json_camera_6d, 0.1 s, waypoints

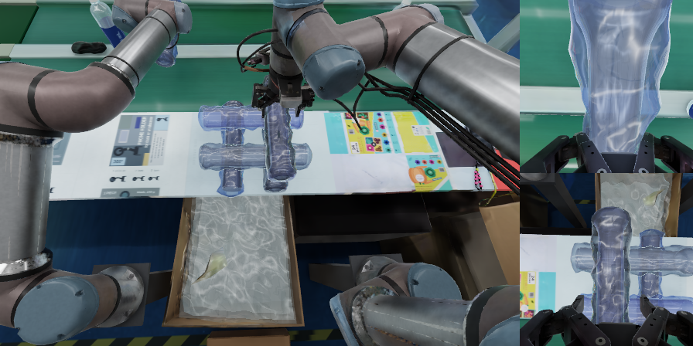R 54 -161 619, -2 36 93, -100 3 -3, 87. L -376 -579 924, -5 -2 100, -100 5 -5, 63. Camera 743, 3 -36 -93
{"right": {"position": [0.054, -0.161, 0.619], "rotation": [0.036, 0.931, -0.364, -0.999, 0.026, -0.033], "gripper": 0.087}, "left": {"position": [-0.376, -0.579, 0.924], "rotation": [0.046, 0.999, 0.019, -0.998, 0.046, -0.046], "gripper": 0.063}}

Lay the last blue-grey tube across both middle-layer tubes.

{"right": {"position": [0.057, -0.162, 0.618], "rotation": [0.041, 0.932, -0.360, -0.999, 0.032, -0.032], "gripper": 0.088}, "left": {"position": [-0.376, -0.579, 0.924], "rotation": [0.045, 0.999, 0.021, -0.998, 0.046, -0.045], "gripper": 0.023}}
